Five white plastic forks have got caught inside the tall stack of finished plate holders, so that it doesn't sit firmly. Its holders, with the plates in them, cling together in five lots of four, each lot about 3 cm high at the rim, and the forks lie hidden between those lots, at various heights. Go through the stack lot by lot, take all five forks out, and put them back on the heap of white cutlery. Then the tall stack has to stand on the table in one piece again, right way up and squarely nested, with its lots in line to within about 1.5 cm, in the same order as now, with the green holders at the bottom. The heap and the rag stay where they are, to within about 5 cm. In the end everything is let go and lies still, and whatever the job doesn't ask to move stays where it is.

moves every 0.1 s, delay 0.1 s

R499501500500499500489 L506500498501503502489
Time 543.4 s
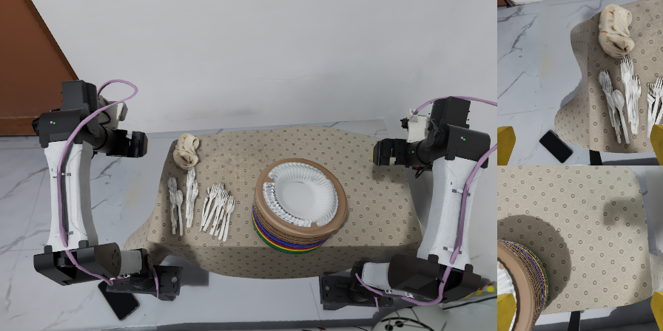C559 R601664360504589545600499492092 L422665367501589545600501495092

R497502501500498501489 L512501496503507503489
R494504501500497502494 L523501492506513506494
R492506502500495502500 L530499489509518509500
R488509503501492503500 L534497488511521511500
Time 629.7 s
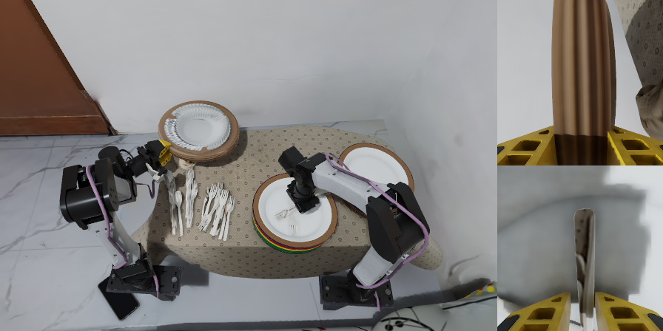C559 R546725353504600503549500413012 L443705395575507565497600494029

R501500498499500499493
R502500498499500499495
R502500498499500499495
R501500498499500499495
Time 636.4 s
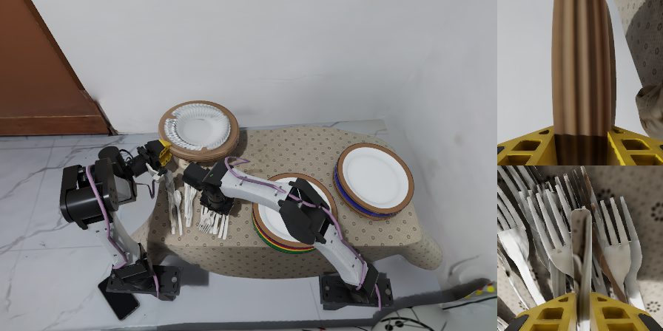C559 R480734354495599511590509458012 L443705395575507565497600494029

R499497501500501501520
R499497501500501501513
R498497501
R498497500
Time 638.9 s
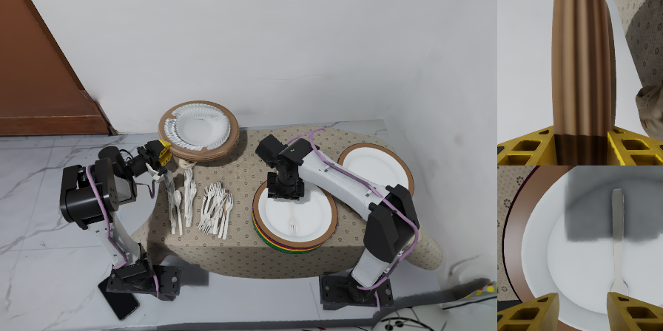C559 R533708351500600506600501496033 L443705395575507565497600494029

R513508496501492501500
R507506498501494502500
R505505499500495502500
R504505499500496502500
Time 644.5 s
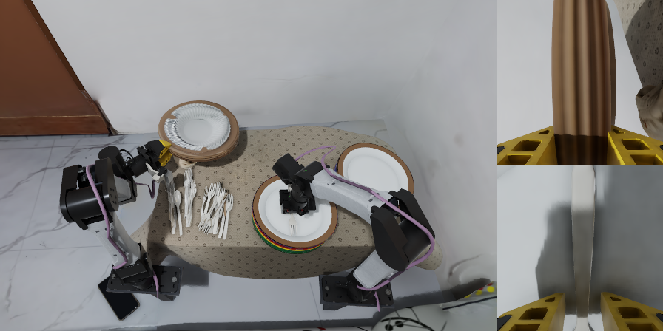C559 R540725349497600507600502505019 L443705395575507565497600494029

R501501500499501499490
R501501499499500499491
R501501499500500499493
R501501499500500499495
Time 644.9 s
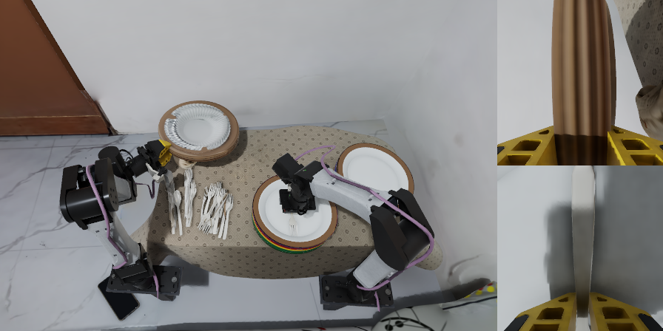C559 R540725349498600507600502505008 L443705395575507565497600494029

R501501499500500499495
R501501499500500499495
R501489499500500499504
R501477499
R491459501500502501500
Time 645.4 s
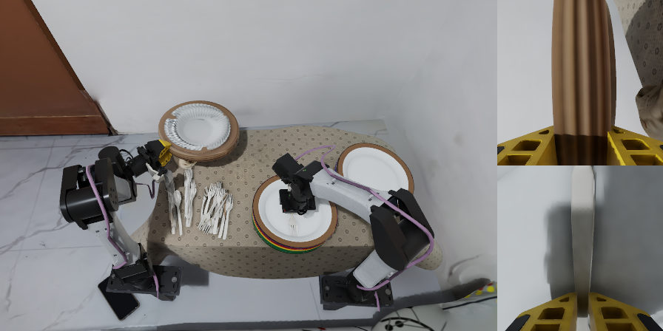C559 R540724349499600505600501505007 L443705395575507565497600494029

R480443503502504502500
R467452502502506504500
R461471497501508503500
R462490493498509502500
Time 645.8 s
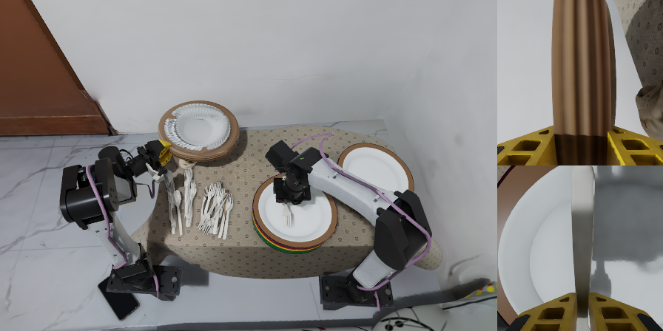C559 R530711352494599509600505502008 L443705395575507565497600494029

R473495494498509502500
R469492499501510504500
R463488502502510506500
R453488503503510507500
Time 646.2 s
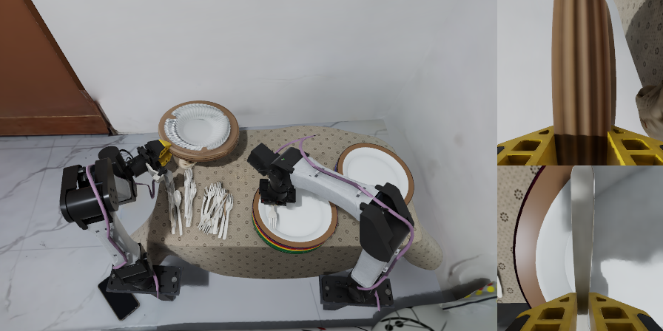C559 R519713350495600507600505493008 L443705395575507565497600494029

R463489502502508506500
R464491502502509506500
R461492503503510506500
R453493503503510507500
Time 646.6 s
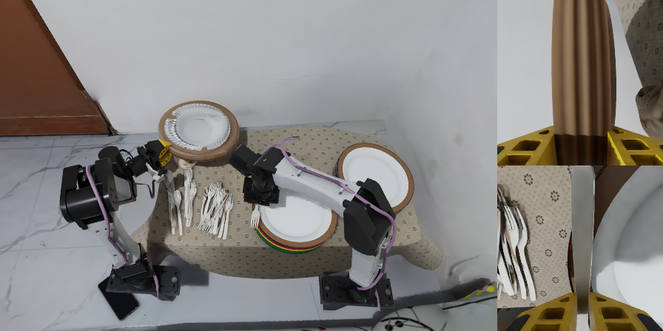C559 R507714351493599508599508485008 L443705395575507565497600494029

R462494501503508506500
R463495503503509506500
R461495505503510507500
R454497507504510508500
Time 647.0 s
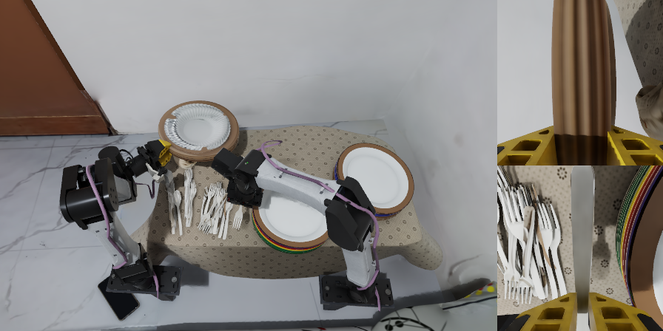C559 R495716352491599509597511478008 L443705395575507565497600494029

R463496503504508506500
R463498503504508506500
R461499505504510507500
R457501506504510507500
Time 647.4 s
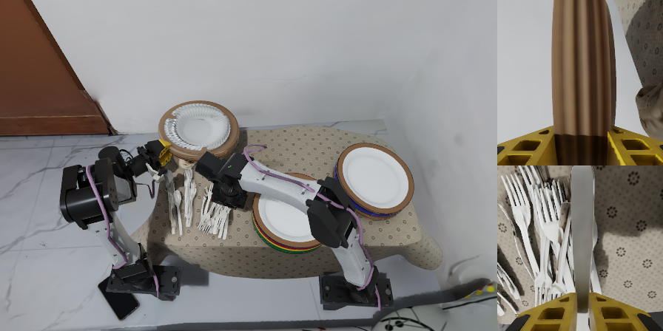C559 R484720352488599511595514471008 L443705395575507565497600494029

R467500504503508506500
R477504503503507506500
R485505504504507506500
R486507505504506506500
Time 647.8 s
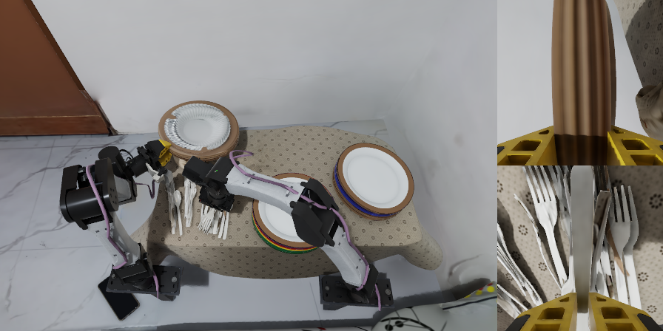C559 R478724352486598512592517466008 L443705395575507565497600494029

R488509504503505505500
R489507502503504504500
R491505502503502504500
R492503502503501503500
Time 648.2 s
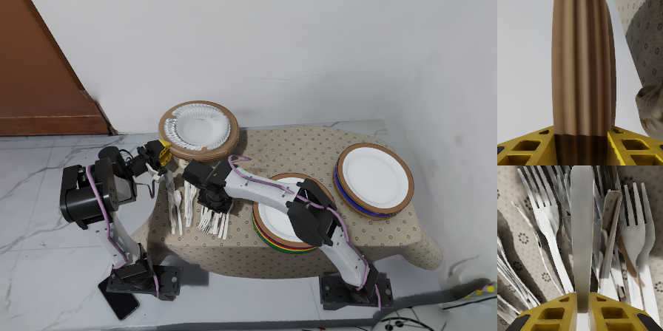C559 R477728353485598513591519462008 L443705395575507565497600494029

R493503502503501503500
R494503502503501503500
R495504501503500502500
R495503501502500502500
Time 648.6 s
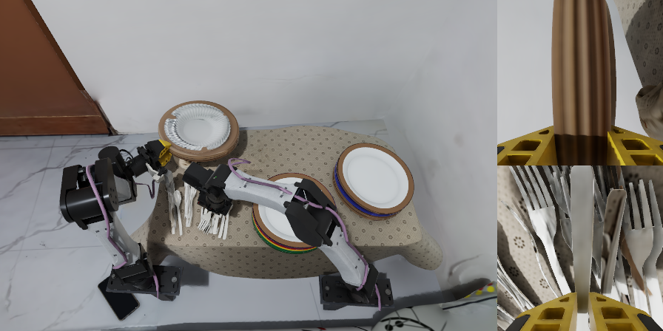C559 R477732353485598514590520462008 L443705395575507565497600494029

R494499502503500502500
R494497501502500502500
R495496501502500502500
R495495501
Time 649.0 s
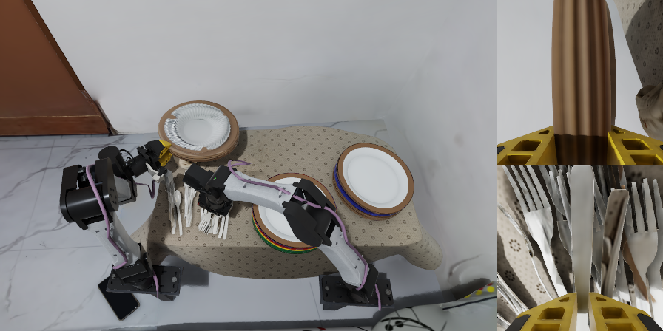C559 R476732353484598514590520462008 L443705395575507565497600494029

R495495501
R495495501
R496495501
R497495500
R498496501
R499496501
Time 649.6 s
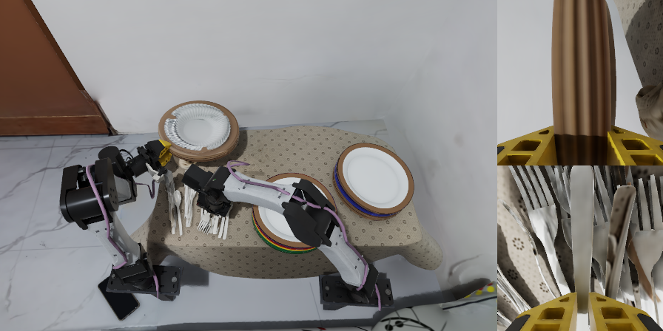C559 R476732353483597515590521462008 L443705395575507565497600494029

R499496501
R500496501
R500496500
R499496500
R500496500
R500497500
R500497500
R500497500
R500497500
R500497500
R500497500501500501521
R500497500501500501521
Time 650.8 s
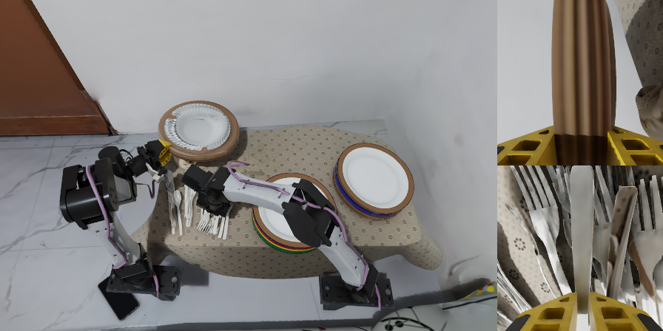C559 R476732353483597515590521462021 L443705395575507565497600494029

R500497500500500501513
R499496501
R498496501
R499497501
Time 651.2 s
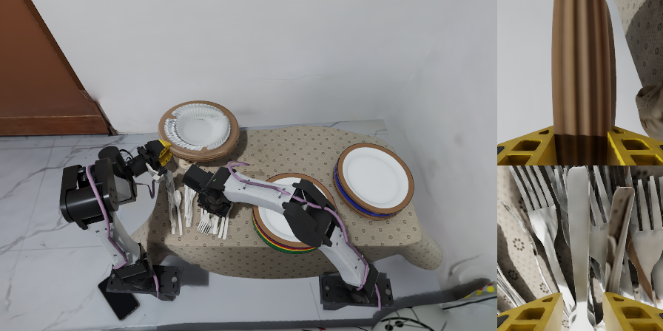C559 R476732353483597516590522462027 L443705395575507565497600494029

R500486500
R501474500
R510455498500500501527
R518440495500501501527
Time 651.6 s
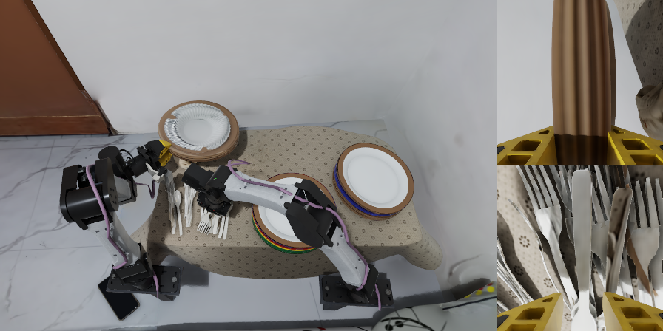C559 R476724353482597517590523462047 L443705395575507565497600494029

R532450490500502501514
R539466486500503501500
R546487483498505499500
R535502490498504498500
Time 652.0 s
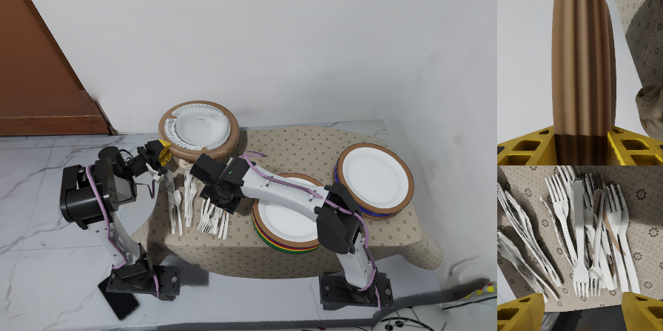C559 R488710347479596518588527461054 L443705395575507565497600494029

R530503494499505500500
R531500494500505502500
R537496491500506503500
R528493494500505503500
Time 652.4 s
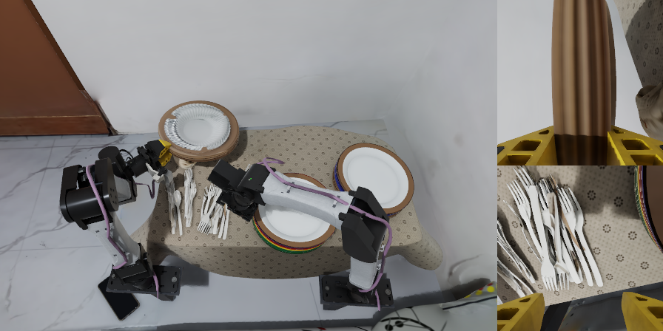C559 R498709343480596518587526458054 L443705395575507565497600494029

R526493495501505504500
R529498493500505503500
R538501490499505502500
R529499493499504501500
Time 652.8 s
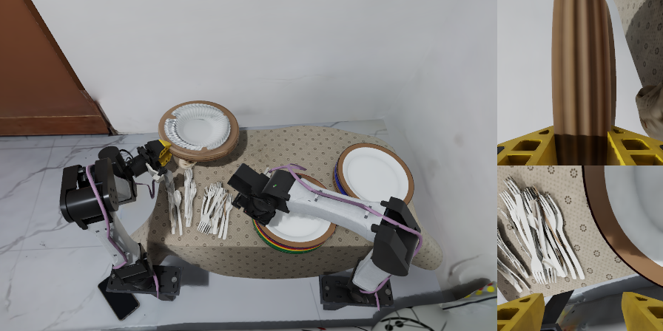C559 R509706339476595521583531454054 L443705395575507565497600494029

R528498494500504502500
R531502492499504502500
R541505488498505501500
R531503492498504501500
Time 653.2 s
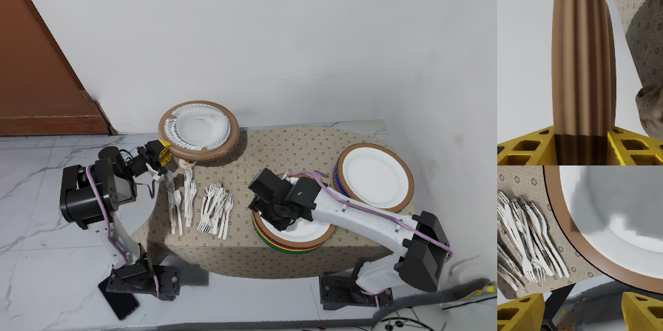C559 R520704336474594524580535451054 L443705395575507565497600494029

R530503492498504502500
R533508490497504501500
R542511487497505501500
R531508490497504501500
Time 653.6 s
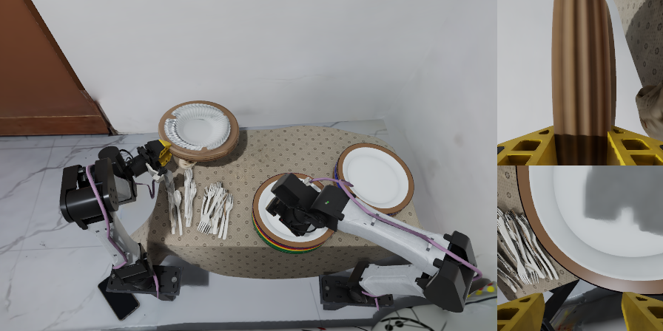C559 R532702333470591528574540447054 L443705395575507565497600494029

R531509490497504502500
R533514490496504502500
R541517488496505502500
R531512489497503501500
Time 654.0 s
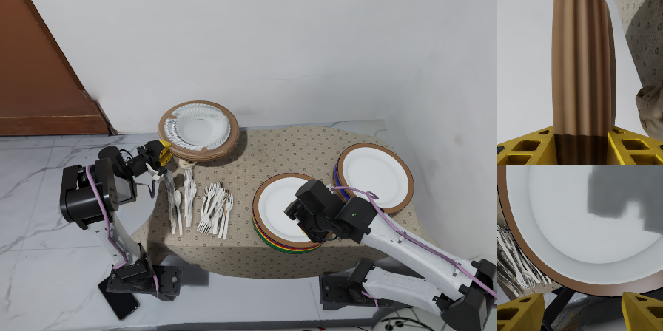C559 R544704330468589532567545441054 L443705395575507565497600494029

R529514490497501501500
R528517490496501501500
R530520490496501500500
R524516490496499500500
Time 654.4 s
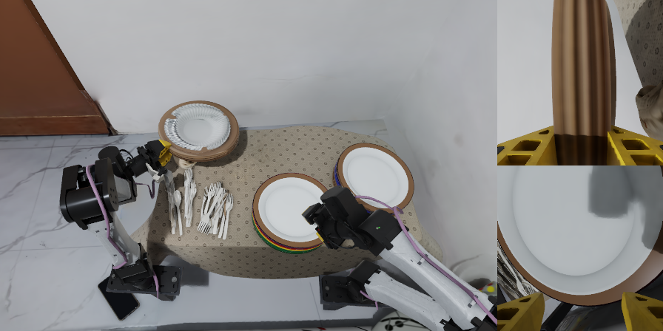C559 R553706328467587535561548437054 L443705395575507565497600494029

R517513490496497500500
R514512491496497500500
R511513491495496500500
R508512492495496500500
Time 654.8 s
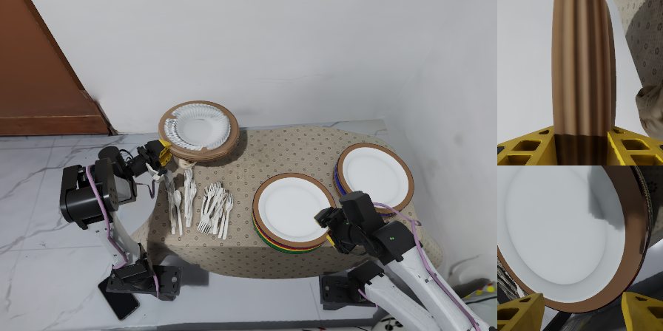C559 R559708327466586538558551436054 L443705395575507565497600494029

R506510493495496500500
R505509493496496500500
R505509493496496501500
R506509493496497501500
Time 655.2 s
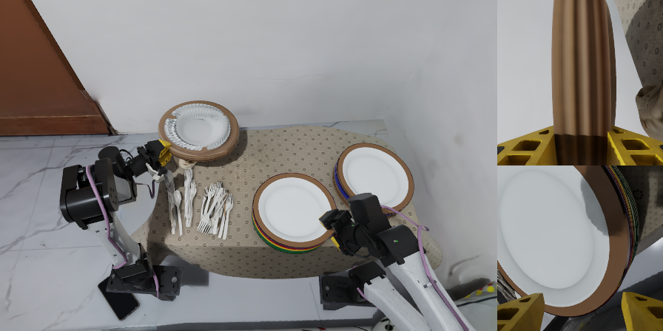C559 R563709326466586538557551435054 L443705395575507565497600494029

R503508494496496500500
R499507494496495500500
R497506495496495500500
R497506496496496500500
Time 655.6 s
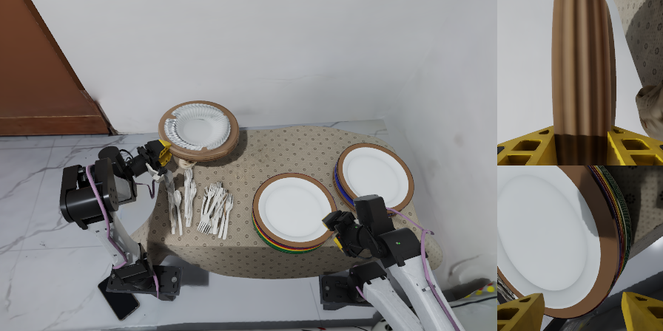C559 R564709326466586538557551436054 L443705395575507565497600494029

R498506496496497500500
R498506496496497500500
R498506497496498500500
R499504498497499500500
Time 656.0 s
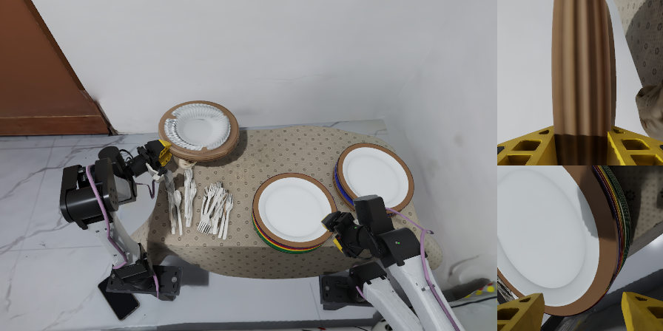C559 R563710325465587535559550436054 L443705395575507565497600494029

R499502499
hold
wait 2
R499509501
R498517502
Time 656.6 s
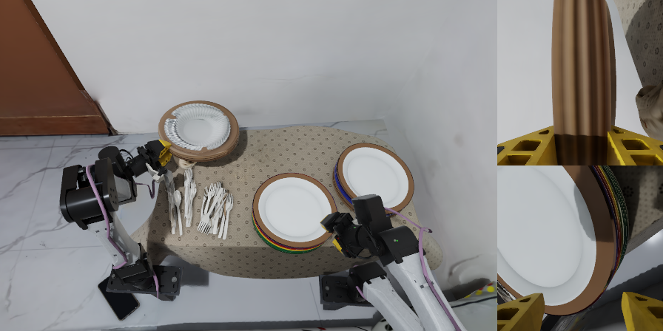C559 R563713324465588533559548435054 L443705395575507565497600494029

R497523504
R496519508503501501500
R495513511505502502500
R495508512506502502500
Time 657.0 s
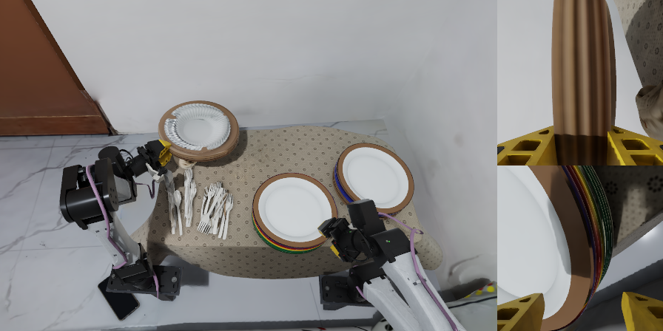C559 R563721324465589530560545434054 L443705395575507565497600494029

R496504512506502502500
R497503511505502502500
R498503510505502501500
R498504508504502501500
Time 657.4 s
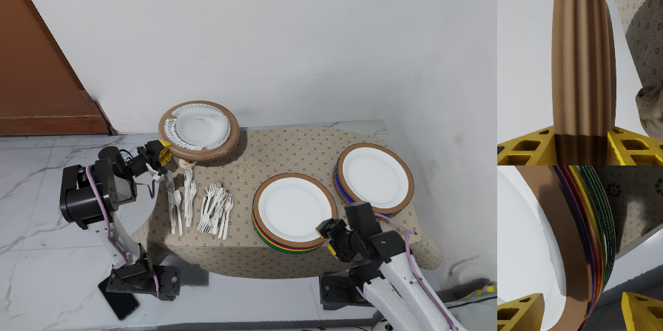C559 R562724325465588531559547435054 L443705395575507565497600494029

R498504508504502501500
R498504508504502501500
R499501508504502501500
R499499507504502501500
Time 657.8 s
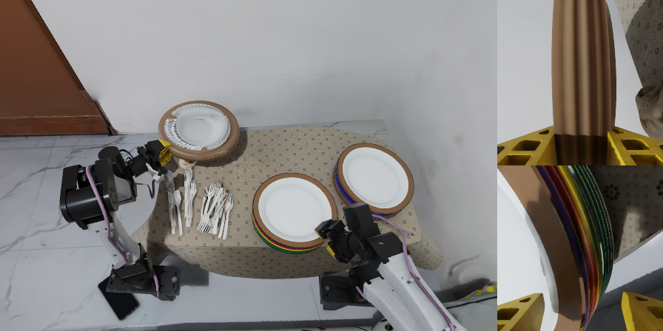C559 R562726325464588531559547435054 L443705395575507565497600494029

R499496507504502500500
R499496507504502500500
R499496507504502500500
R500496507504502501500
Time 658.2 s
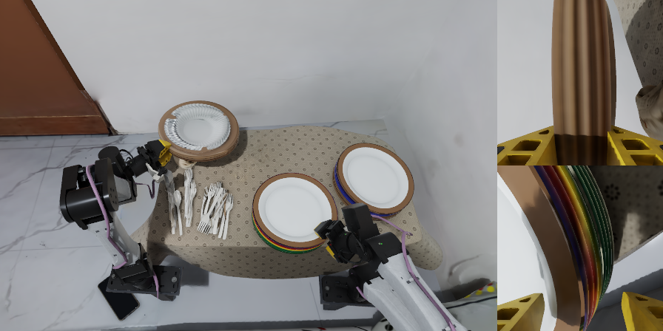C559 R562726325464588532559548435054 L443705395575507565497600494029

R500497506503501501500
R500498504
R500499502
hold
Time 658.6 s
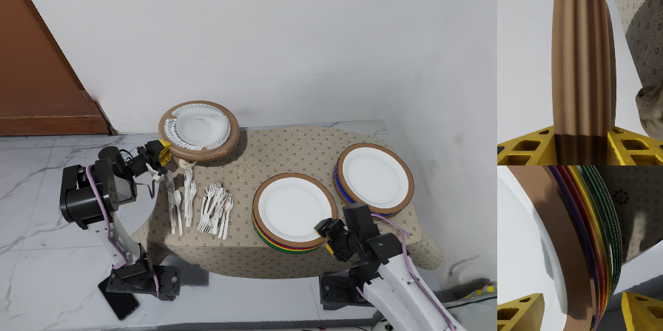C559 R562725326464587535558550436054 L443705395575507565497600494029

hold
R500500500500500500460
R500500499500500500460
R500500499500500500465
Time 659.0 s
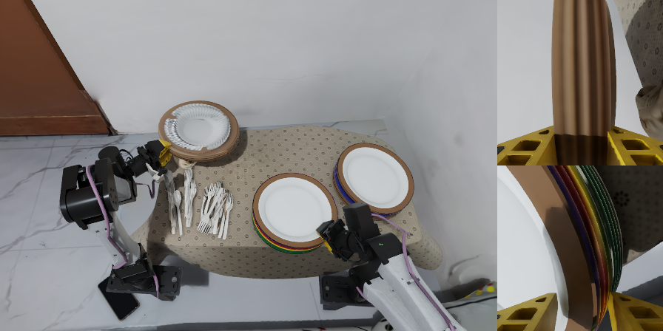C559 R562725326464587535558550436033 L443705395575507565497600494029

R499500500500500500468
R499500500500500500468
R500500500500500500468
R500489500
R500479500
R500459500
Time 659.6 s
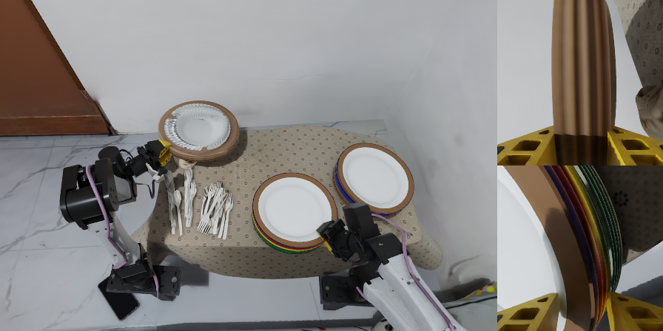C559 R562725326465587534558549435033 L443705395575507565497600494029

R499441502
R496438506503499502490
R494444506504499503490
R495466503503499503490
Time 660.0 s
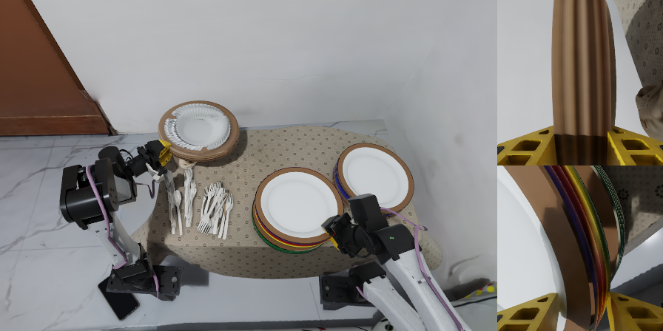C559 R563708326467588533559547434033 L443705395575507565497600494029

R497482501
R496488502502499503490
R495487504504499503490
R493486507505499504490
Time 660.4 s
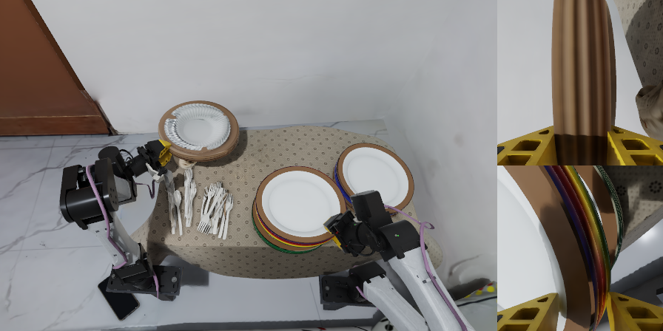C559 R564708324468590530559544432033 L443705395575507565497600494029

R493485509506499504490
R493485509506499504490
R494488508505499504490
R495492506504499503490
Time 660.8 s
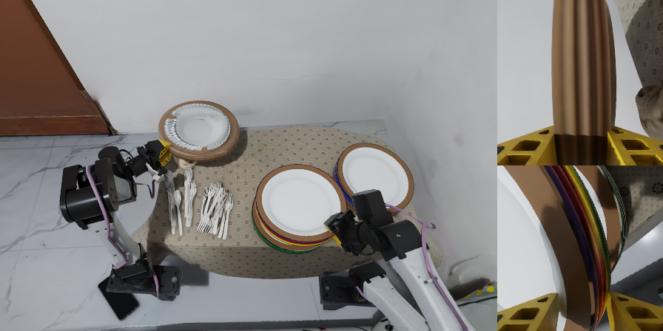C559 R563706325467588533559547434033 L443705395575507565497600494029

R496496503502499502490
R497497502
R498498502
R498498501
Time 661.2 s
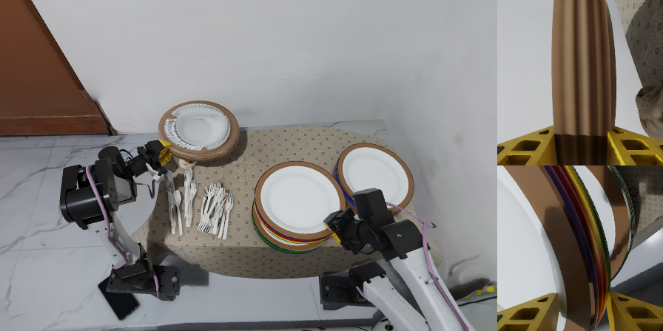C559 R562705326466587534558548435033 L443705395575507565497600494029

hold
hold
hold
hold
